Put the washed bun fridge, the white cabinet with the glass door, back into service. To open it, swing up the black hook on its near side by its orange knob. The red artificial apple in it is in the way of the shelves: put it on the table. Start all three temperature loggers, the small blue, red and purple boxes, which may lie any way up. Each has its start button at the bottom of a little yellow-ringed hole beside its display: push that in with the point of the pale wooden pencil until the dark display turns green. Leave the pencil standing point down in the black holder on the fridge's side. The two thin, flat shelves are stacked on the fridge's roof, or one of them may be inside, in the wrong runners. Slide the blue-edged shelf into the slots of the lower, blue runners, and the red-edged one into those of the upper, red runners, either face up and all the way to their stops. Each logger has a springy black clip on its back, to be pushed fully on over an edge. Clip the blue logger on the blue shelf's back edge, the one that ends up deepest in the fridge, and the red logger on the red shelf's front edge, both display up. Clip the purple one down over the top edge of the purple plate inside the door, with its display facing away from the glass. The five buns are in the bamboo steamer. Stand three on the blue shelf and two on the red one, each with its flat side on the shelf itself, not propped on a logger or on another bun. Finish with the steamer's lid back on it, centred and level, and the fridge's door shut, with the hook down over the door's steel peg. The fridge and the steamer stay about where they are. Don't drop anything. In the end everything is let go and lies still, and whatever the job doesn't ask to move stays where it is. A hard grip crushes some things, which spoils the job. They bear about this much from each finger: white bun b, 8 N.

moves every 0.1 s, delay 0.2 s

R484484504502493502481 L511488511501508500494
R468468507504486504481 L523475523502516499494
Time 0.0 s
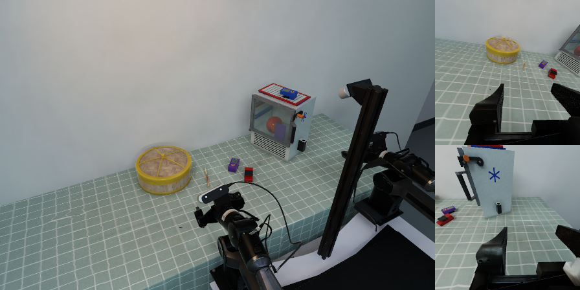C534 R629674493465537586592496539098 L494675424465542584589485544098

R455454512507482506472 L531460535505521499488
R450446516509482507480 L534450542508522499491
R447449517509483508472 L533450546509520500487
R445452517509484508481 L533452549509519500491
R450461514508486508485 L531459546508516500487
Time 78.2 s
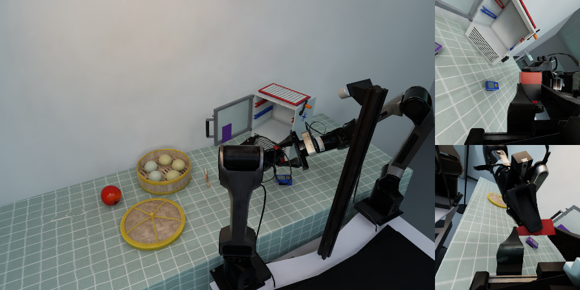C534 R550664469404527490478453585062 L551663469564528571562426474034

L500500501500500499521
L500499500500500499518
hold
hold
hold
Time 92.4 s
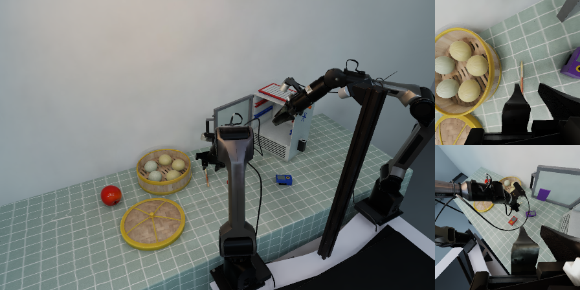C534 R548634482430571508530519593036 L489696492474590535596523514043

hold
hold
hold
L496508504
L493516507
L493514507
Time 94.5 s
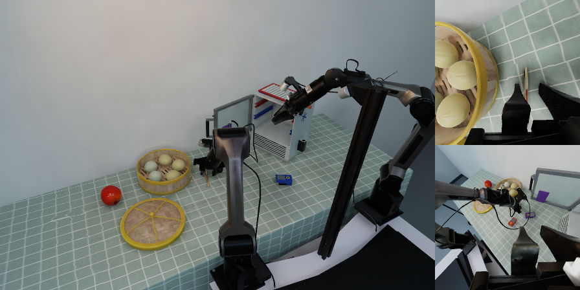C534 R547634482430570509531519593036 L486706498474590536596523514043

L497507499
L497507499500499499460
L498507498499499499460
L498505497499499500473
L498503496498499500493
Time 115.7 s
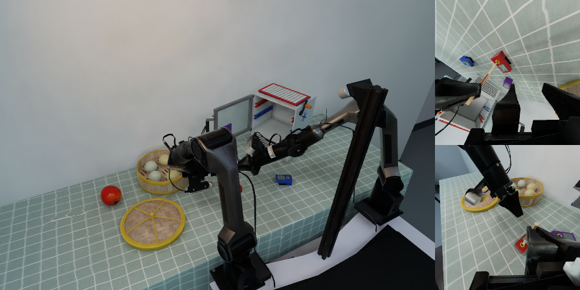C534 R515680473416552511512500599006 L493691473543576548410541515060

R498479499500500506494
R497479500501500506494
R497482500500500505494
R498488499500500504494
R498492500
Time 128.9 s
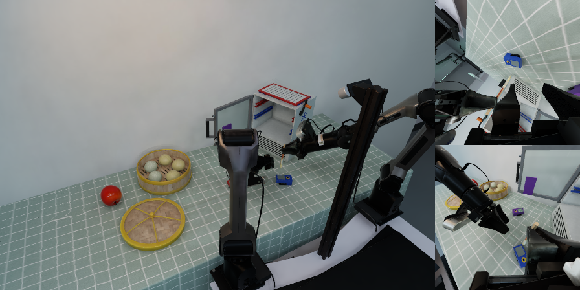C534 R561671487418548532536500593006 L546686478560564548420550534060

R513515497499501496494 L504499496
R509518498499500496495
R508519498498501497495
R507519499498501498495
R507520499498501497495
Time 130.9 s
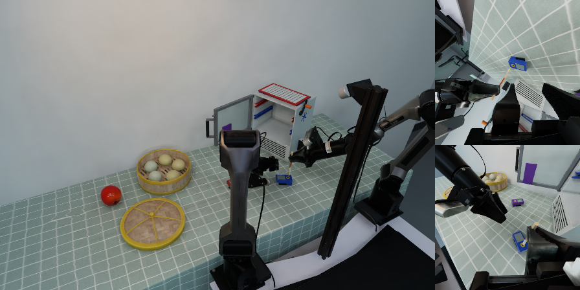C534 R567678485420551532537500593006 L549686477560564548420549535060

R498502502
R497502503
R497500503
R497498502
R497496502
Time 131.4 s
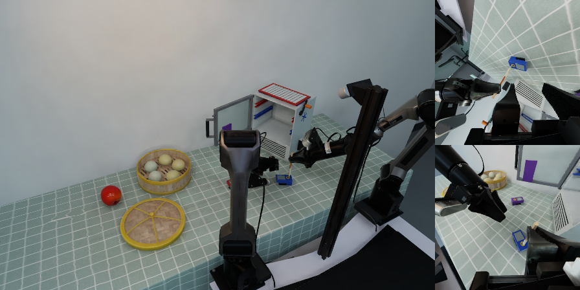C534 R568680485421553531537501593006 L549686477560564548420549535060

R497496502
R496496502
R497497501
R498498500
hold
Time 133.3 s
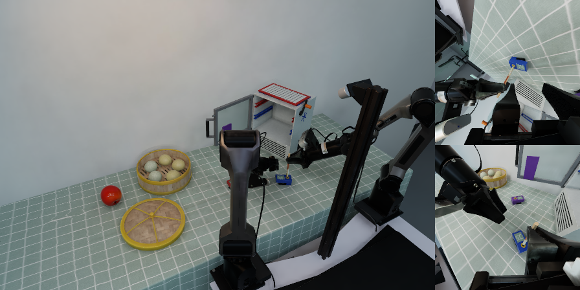C534 R565682486422554531537501593006 L549686477560564548420549535060

R502504499
R502503499
R502503499
R502503499
R502503499
R502503500
R501503500
R501503499
R501495500501501501495
R501486500502500503495
R501479501503500505495
R500472501504500508495
R498476500504500507495
R497482501503500506495
R498487501502500504495
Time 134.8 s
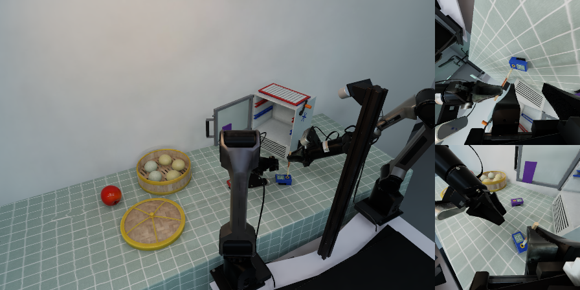C534 R566678487420551532538500593006 L549686477560564548420549535060

R498488501502500504495
R498488501502500504495
R498488501502500504495
R498490501502500503495
R498493501
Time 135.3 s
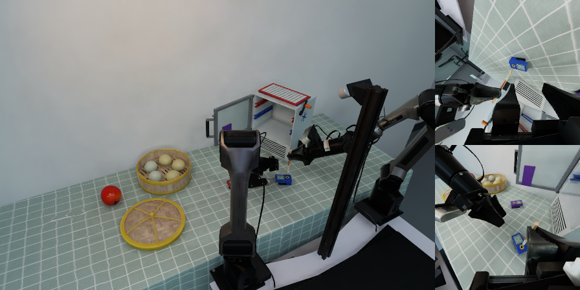C534 R566677487420550533538500593006 L549686477560564548420549535060

R498495501
R498496500
R498497500
R498498500
R499499500
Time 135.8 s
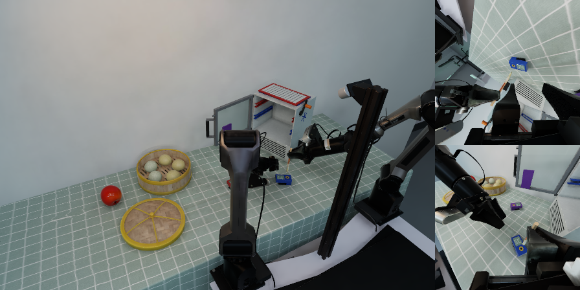C534 R566675487419548533538500593006 L549686477560564548420549535060

hold
hold
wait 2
R514486514501504505495
R528472528503509510495
R534470533503511511495
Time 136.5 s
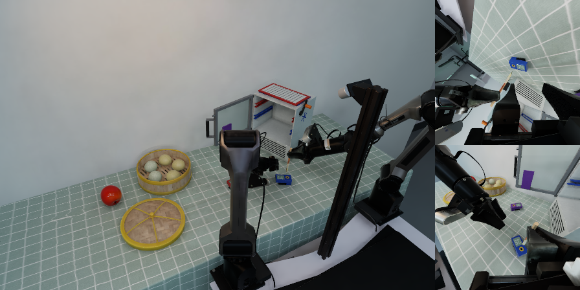C534 R566674488419547534539499592006 L549686477560564548420549535060

R533477529503509507495
R530483526502508505495
R521491517501506502495
R520492519500506501495
R522491525500507500495
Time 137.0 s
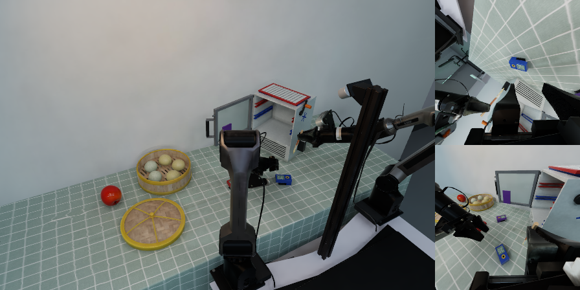C534 R578662501419534548552501586006 L549686477560564548420549535060

R526489532500509500495
R519491523501506500495
R519493524500506499495
R521494528500507498495
R523494531499507498495
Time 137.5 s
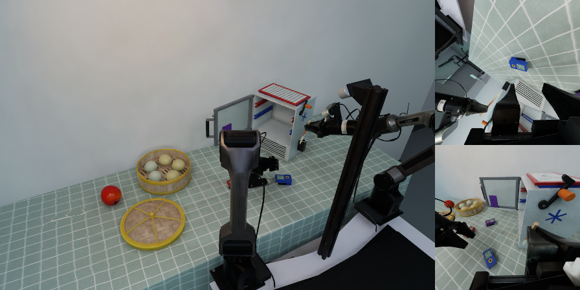C534 R586658511424532557560501580006 L549686477560564548420549535060

R519498525498506498495
R513506522496505497495
R508512519495504496495
R506514518496503496495
R505513515496503496495
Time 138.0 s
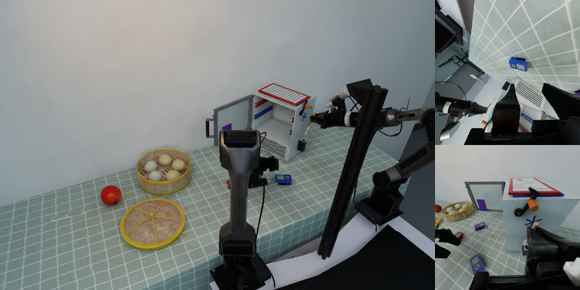C534 R592655522429534562566500575006 L549686477560564548420549535060

R503513511497502496495
R501513508497502496495
R500515507497502496495
R500514507497502496495
R499513507497502497495
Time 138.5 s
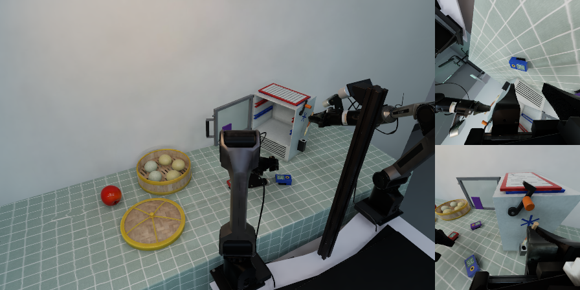C534 R592658525431537562567500575006 L549686477560564548420549535060

R499512506497501497495
R500510505497501497495
R502508503498502498495
R502507502498502498495
R503508502498502498495
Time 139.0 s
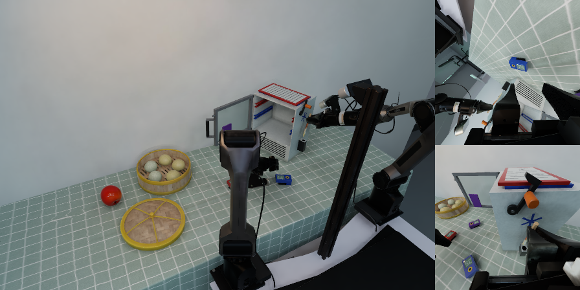C534 R591660526431539561567500575006 L549686477560564548420549535060

R503508502498502498495
R503508502498502498495
R503507502
R502505501
R501503500
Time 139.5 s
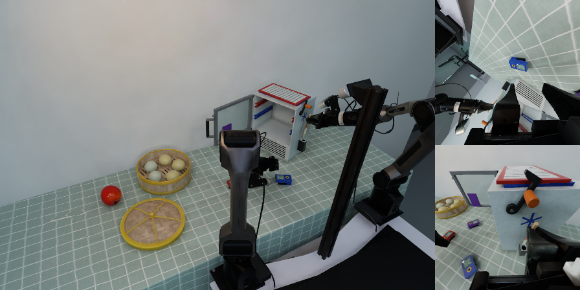C534 R591661527433541562568500574006 L549686477560564548420549535060

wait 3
R501502499
R502504499501500500495
R502506499
R501506499502499499495
R499507500501499499495
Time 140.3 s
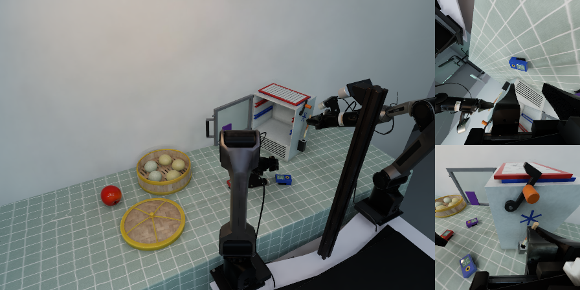C534 R592663527434542562568499573006 L549686477560564548420549535060

R497509501499499498495
R496511501498499498495
R496513501497500498495
R497514502498500497495
R497514502498500498495
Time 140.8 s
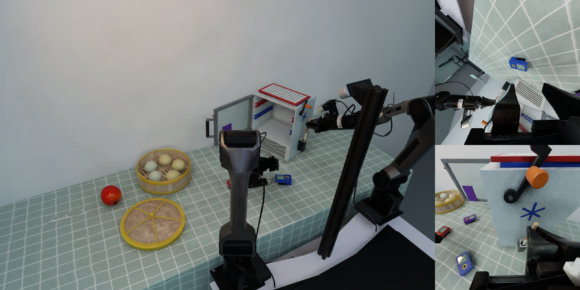C534 R591667527435545561568498574006 L549686477560564548420549535060

R498515502498500498495
R498510501
R498508500
R498507499499499499495
R498508499
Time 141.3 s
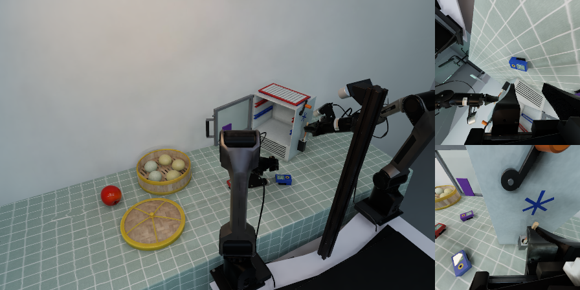C534 R591672528436548560568498573006 L549686477560564548420549535060

R498508499
R498507499500499499495
R498505499
R498503499
R499502499
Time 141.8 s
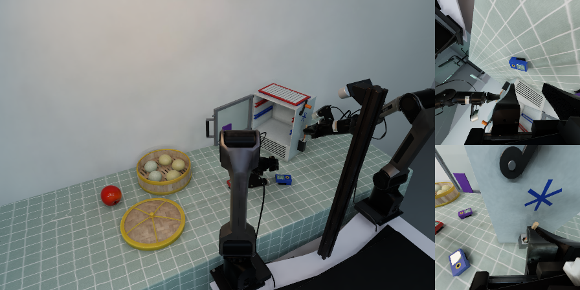C534 R591676529437550560568498573006 L549686477560564548420549535060

R499501499
R499500498
R499500498
R499500499500499500521
R499499499500499500521
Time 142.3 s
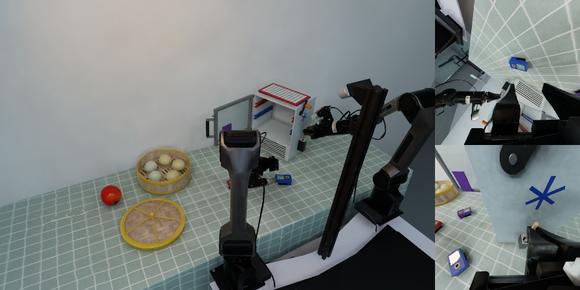C534 R590676529437550560568498573006 L549686477560564548420549535060

R499499499500500501514
hold
hold
hold
hold
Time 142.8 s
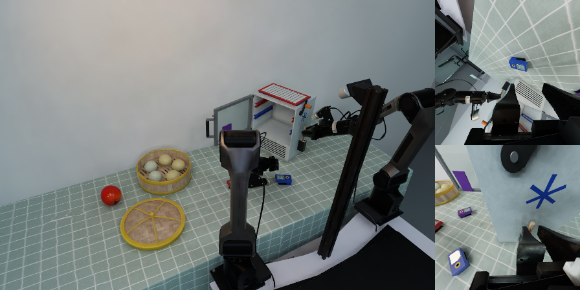C534 R590676528437550559568498574025 L549686477560564548420549535060

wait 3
R511497491 L500500501513513510500
R522493481 L500500500525526520500
R522493481 L500500500526527520500
R525486494503503498500 L500500500530530523500
R528479507506507497500 L500500500533534526500
R525481511506508497500 L500500500528529522500
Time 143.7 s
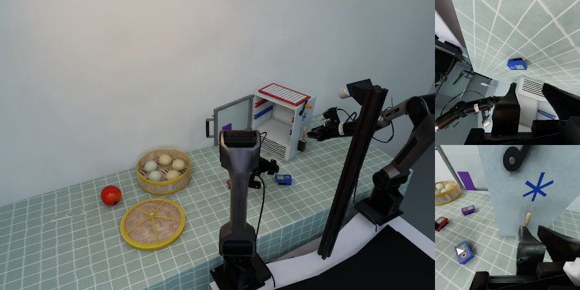C534 R596674523437549560568498573025 L548686477560564548427521564060

R524481520506510497500 L500500500526527521500
R522479528507511496500 L500500500526527521500
R524473535509513496500 L500500500528530523500
R519478527507510497500 L500500500521522517500
R521478527506511497506 L500500500521522517500
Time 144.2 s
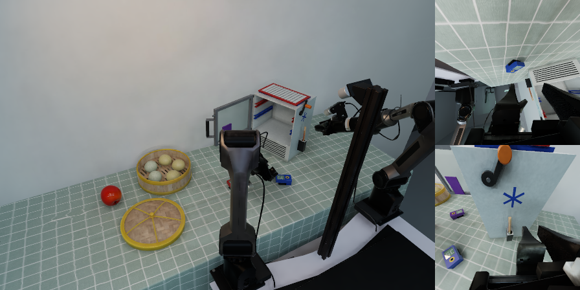C534 R604667530446546571576490564025 L548686477561564547460473588060

R523476529505512496506 L500500500524524519500
R526472534506515496500 L499500500528529522500
R521479525504512497500 L499500500521521517500
R522481524502511497500 L499500501521521517500
R523479526501512497500 L499500501523524519500
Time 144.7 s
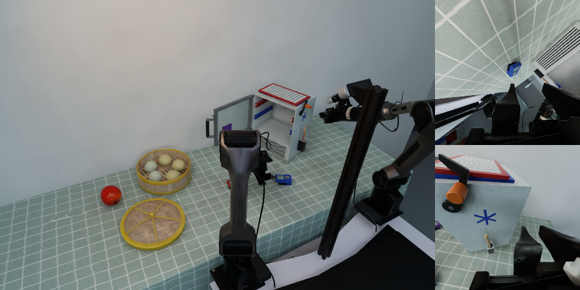C534 R611658541459541581584483551031 L548686477561564547499441581060

R526474531501514497500 L499500501528529522500
R521481523501511497500 L499500501521521517500
R521480522500512498500 L499500501522522517500
R522477524500513498500 L499500500524525519500
R525471528500515498500 L499500500528529523500
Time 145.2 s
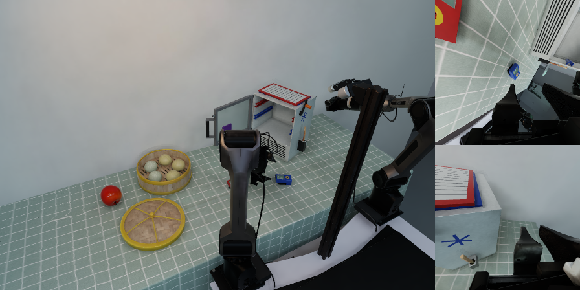C534 R618650550472541587590480539031 L548686477561564547536425556060

R518479520500511498500 L499500500520521516500
R516478521498512499500 L499500500522522517500
R516475524496514500500 L499500500525526520500
R516471526495515500500 L499500500529529523500
R498478522489509501500 L499500501534535527500
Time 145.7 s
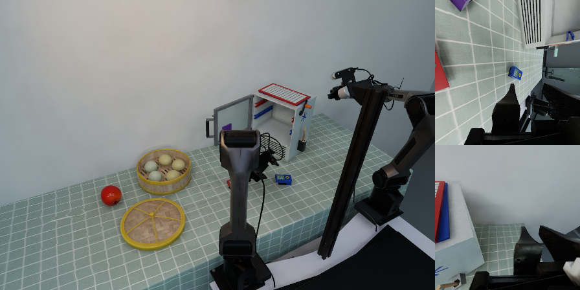C534 R625640560488542590595479523031 L548686477561564547567427513060

R480487518483503503500 L499500501539540531500
R479495510486499503500 L499500501529530523500
R472500502487494503500 L493500503517519519500
R467502499488491503500 L488499506508509517500
R466501499489491502500 L486499508506505517500
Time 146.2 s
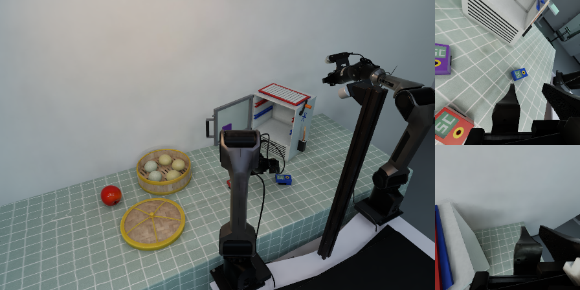C534 R620634567491555583597486521031 L548686478561565546579457457060

R462501497490489503500 L483496511507504517500
R460501495490487503500 L481494514507502517500
R463500494491487503500 L481493514507502516500
R461499491492486503500 L479491517508501517491
R459499490492485503500 L478489519509501517491
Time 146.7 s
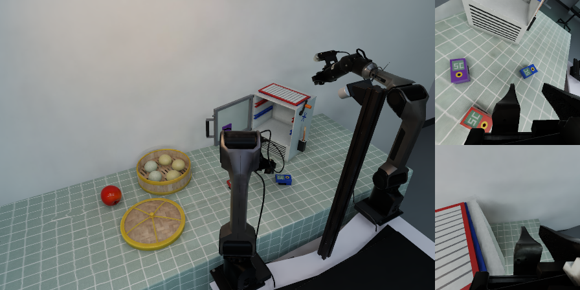C534 R604635566475566571593495537031 L541686480548574547584478449060

R462498490493486502500 L479488520509500516495
R461498488494485503500 L479484522510500516500
R460497486494484503500 L479481524512500516500
R464497486495485503500 L480481523511500514500
R463496484495484503500 L481478524513500514500
